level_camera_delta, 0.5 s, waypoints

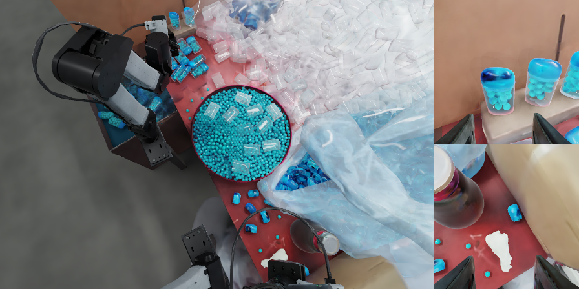R 179 525 -181, 58 81 -8, -1 -9 -100, 46. L -195 623 566, -14 23 96, 99 3 13, 45. Camera 723, 0 97 25, 100 0 0

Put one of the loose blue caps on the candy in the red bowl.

R511608474491558467499 L501496497502498498499
